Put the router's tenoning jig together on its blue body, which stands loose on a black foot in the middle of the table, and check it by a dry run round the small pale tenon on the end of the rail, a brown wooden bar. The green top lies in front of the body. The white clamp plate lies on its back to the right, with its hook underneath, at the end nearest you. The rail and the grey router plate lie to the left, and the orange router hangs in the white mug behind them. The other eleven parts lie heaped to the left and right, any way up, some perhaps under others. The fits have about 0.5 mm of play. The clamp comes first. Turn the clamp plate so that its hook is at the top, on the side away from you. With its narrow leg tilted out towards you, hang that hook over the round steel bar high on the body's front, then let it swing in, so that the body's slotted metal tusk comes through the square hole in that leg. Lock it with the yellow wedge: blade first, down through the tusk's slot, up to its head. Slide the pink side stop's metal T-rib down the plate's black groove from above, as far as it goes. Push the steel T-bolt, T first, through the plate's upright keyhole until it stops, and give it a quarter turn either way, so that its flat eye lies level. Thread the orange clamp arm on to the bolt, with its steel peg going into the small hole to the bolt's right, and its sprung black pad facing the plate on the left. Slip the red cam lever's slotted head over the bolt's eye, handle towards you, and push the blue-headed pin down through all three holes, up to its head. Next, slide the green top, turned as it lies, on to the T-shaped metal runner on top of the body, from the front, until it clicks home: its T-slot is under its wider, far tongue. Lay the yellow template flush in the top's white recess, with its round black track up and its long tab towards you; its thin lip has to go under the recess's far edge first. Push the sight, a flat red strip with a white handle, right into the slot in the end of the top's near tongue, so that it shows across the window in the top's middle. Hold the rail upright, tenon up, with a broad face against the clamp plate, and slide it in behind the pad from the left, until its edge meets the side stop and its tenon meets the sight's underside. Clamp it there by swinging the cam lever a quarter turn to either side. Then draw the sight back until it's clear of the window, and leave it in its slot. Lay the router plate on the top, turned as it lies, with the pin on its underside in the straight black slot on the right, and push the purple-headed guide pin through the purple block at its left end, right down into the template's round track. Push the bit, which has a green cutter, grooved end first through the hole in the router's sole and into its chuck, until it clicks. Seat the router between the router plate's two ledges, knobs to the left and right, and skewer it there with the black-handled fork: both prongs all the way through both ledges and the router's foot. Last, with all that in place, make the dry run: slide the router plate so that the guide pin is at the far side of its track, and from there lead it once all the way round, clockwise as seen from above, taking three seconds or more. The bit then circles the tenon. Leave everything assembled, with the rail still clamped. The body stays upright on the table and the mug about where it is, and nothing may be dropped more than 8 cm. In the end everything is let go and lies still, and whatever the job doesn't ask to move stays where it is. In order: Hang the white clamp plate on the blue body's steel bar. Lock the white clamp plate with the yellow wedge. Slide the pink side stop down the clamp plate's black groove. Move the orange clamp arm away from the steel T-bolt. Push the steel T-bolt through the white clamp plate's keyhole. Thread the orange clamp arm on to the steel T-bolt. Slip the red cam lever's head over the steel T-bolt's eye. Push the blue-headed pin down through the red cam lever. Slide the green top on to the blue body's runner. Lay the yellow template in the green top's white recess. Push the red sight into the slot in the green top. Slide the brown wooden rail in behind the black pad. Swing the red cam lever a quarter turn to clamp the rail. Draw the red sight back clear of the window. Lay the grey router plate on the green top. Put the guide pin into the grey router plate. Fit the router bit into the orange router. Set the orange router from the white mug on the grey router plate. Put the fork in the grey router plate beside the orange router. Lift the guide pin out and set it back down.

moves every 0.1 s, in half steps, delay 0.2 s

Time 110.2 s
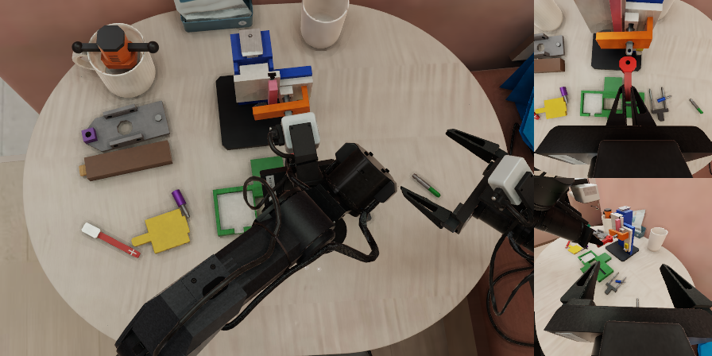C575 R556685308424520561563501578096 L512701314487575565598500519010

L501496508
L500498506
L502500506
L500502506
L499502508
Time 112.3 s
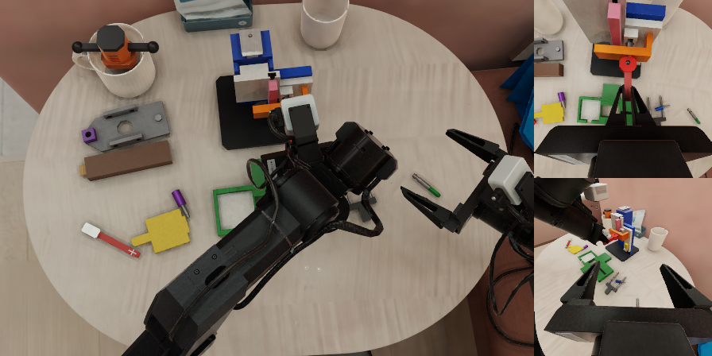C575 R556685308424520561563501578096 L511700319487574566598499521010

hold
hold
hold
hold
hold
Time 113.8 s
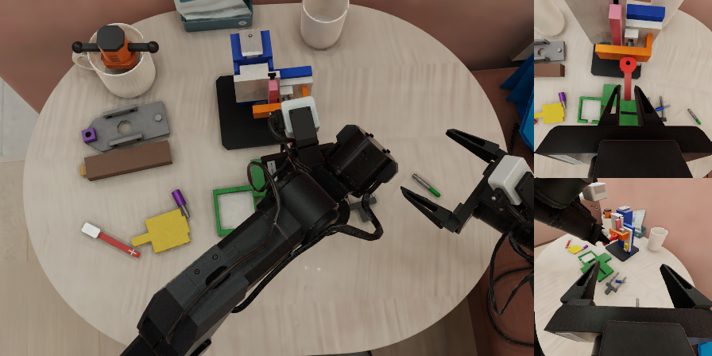C575 R556685308424520561563501578096 L511700319486574566598500521024

L503478484
L523478481498512496500
L540486475496522494500
L554504473495534492495
L560512478495542490495
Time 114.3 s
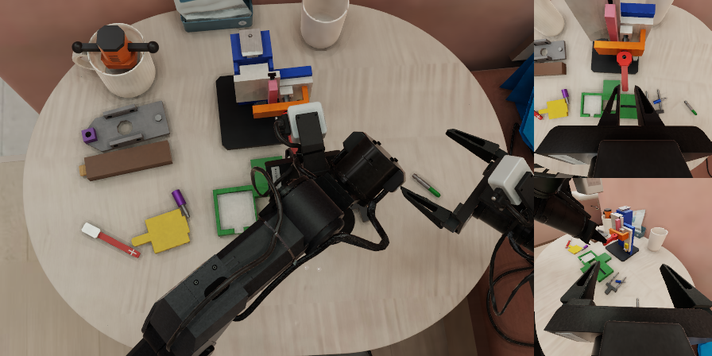C575 R556685308424520561563501578096 L516697314492576565599500512024

L549532481497544492500
L541540481499546492500
L530548478501548492500
L523546481505548490500
L511546485511546491500
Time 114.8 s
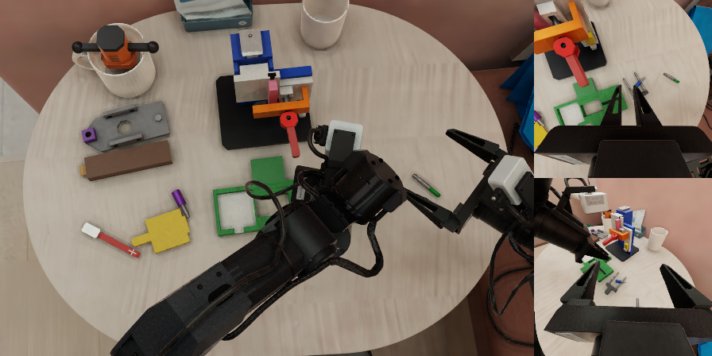C575 R556685308424520561563501578096 L530704308526576560595491470019

L503548486513546491500
L493544484517546491500
L485540487521544491500
L479534489521538491500
L477530490520534493500
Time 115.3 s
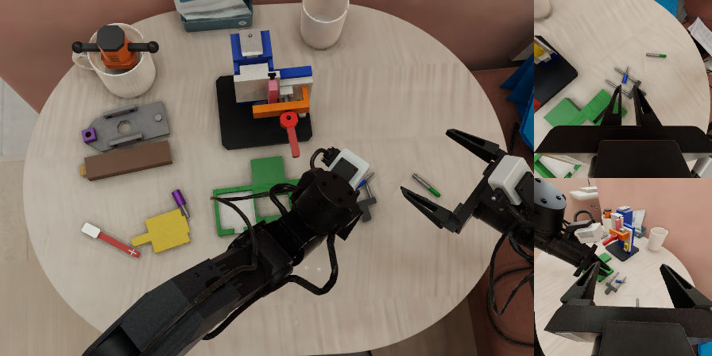C575 R556685308424520561563501578096 L533714304557564551571492430019

L480524495516524495500
L484520501512514497500
L496516504506508498500
L501512508
L505508508
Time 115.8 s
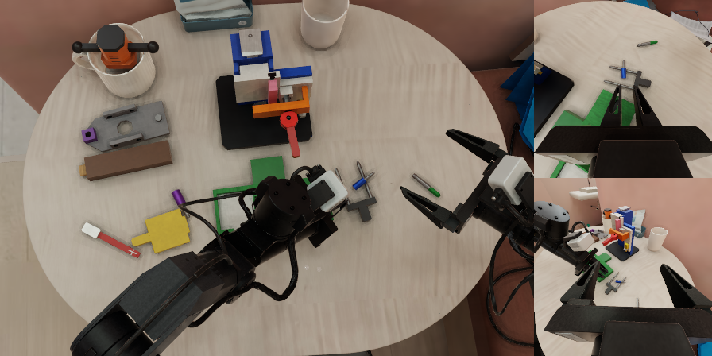C575 R556685308424520561563501578096 L530719303570555546556499417019

L508506507
L504504504
hold
hold
hold
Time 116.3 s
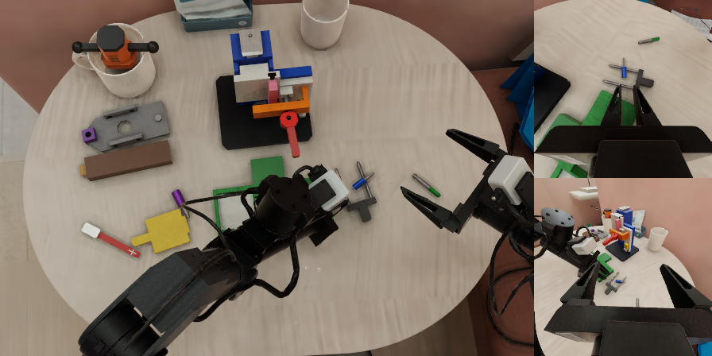C575 R556685308424520561563501578096 L531721304570555546555499417019

hold
L509506511504498498500
L517512519
L521518521502496498500
L523518522502496498500
L521518517
L519518513
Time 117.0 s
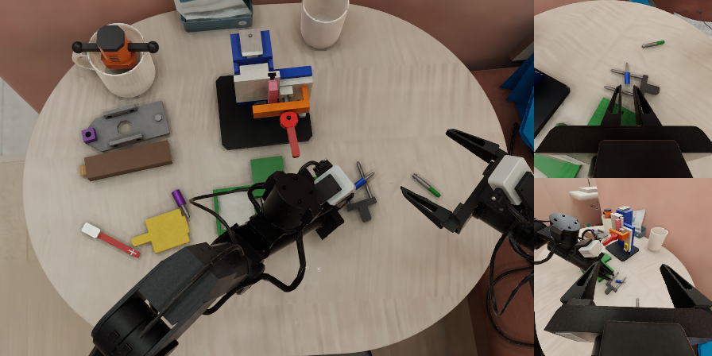C575 R556685308424520561563501578096 L535723308570553548557500418019

L515512511
L512510507
L508506505
L506504502
L502504500
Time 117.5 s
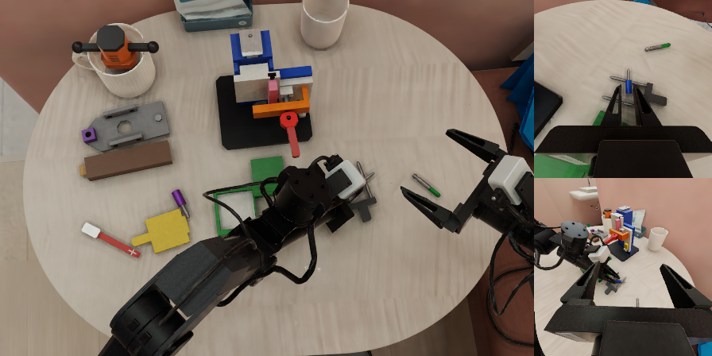C575 R556685308424520561563501578096 L538726311570552549557501418019

hold
L500502498500498502480
L500502498500498502480
L500502498498500502490
L498502500498500500491
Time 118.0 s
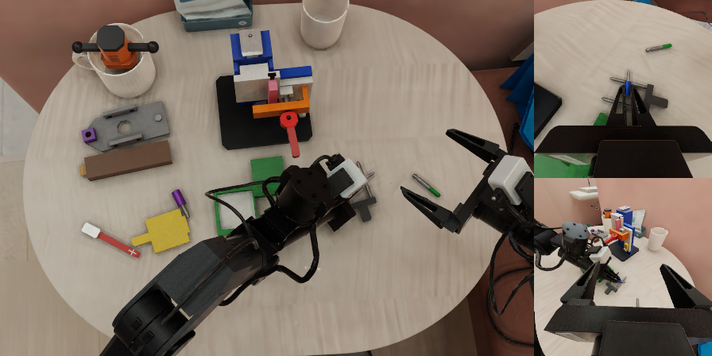C575 R556685308424520561563501578096 L539726311570552549557501418010

L498502500500500500491
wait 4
L500484500
L500466500
L498450498494496496491
L498436498491492491491
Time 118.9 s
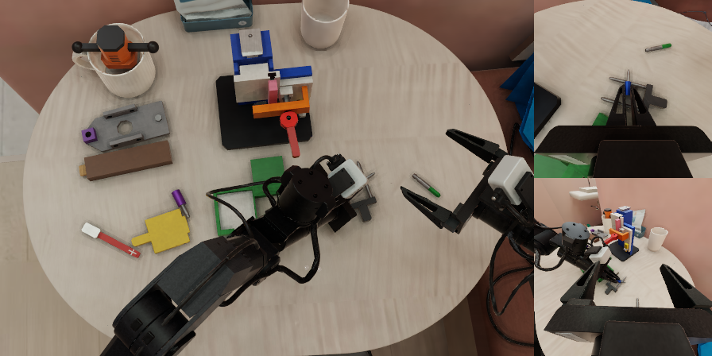C575 R556685308424520561563501578096 L538726310569554548557501418010

L490432493475482482491
L485434489460472475491
L481434489452468471491
L478434493450464469491
L474436498450462469491
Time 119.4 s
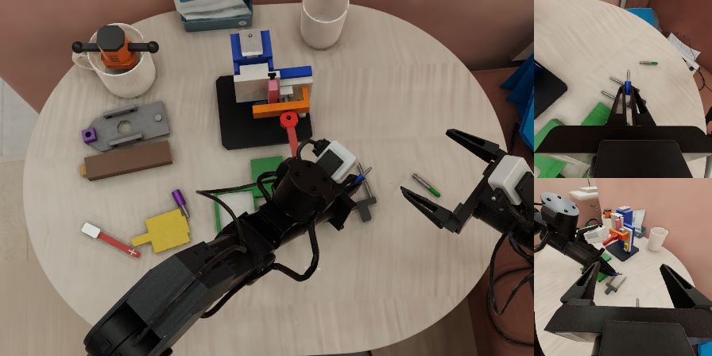C575 R556685308424520561563501578096 L536712307569557546569468436010

L476438500450462469491
L474442504448462469491
L474444506448462469491
L473446512450460471491
L473450514450460471491
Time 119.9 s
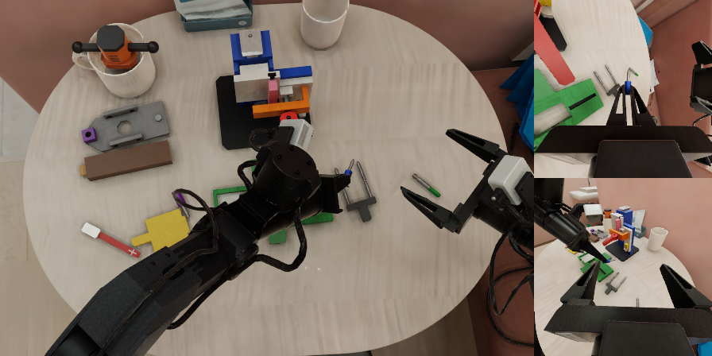C575 R556685308424520561563501578096 L529700307569560541569428490010

L473452516448460471491
L473456520448460473491
L472460524450458473491
L472462528450458473491
L472466530448458473491
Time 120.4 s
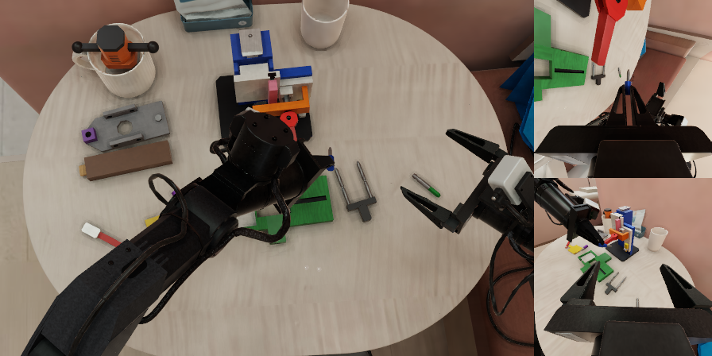C575 R556685308424520561563501578096 L523692310569562538541424551010

L472466536450458473491
L471476538448458475491
L471480540448458475491
L471480544449460477491
L471480544451460477491
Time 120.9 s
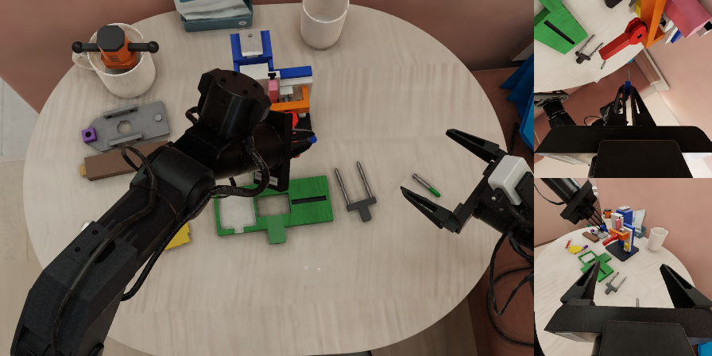C575 R556685308424520561563501578096 L516685318570563534496457590010

L475486542459464479491
L479492539465472484491
L486504527479484491491
L493514518492492495491
L498512506496496496491
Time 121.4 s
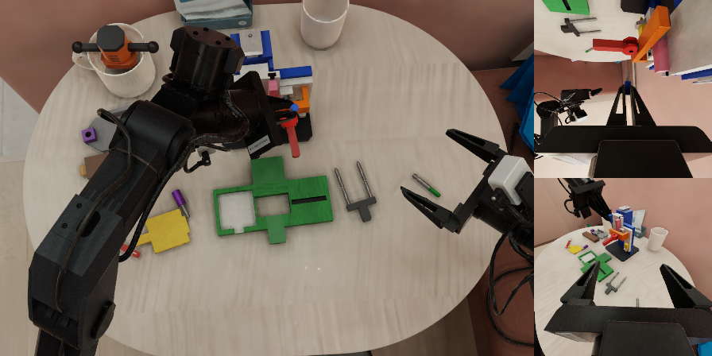C575 R556685308424520561563501578096 L510684327571564531466492594010

L498508500
L498506500
L498502502
L500496502
L498494500
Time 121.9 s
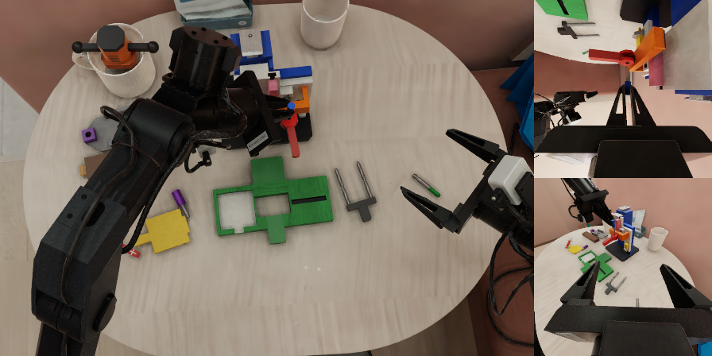C575 R556685308424520561563501578096 L510688328571564531464495593010

L498492500
L498492500
L500492502
L500492502
L500494500
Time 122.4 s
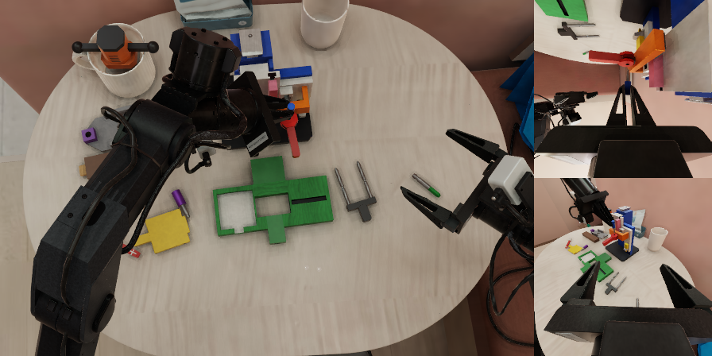C575 R556685308424520561563501578096 L510688328571564530464495593010

L500494500
L500496500
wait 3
L500504500
L500508498496498502491
L500512498494498502491
L500514498494500502491
